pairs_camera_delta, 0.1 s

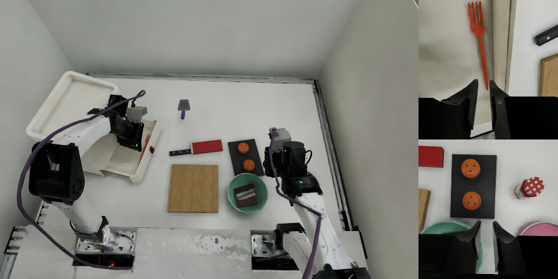R 212 84 896, -17 -30 94, 98 -14 13, 16. L -285 29 988, 24 25 94, 95 16 -28, 17. Camera 963, 2 -47 -88

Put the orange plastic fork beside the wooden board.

R: position x=+30 y=+37 z=+3 rotation rx=-6.7 ry=+3.0 rz=+1.5 grip=+1 | L: grip=+1
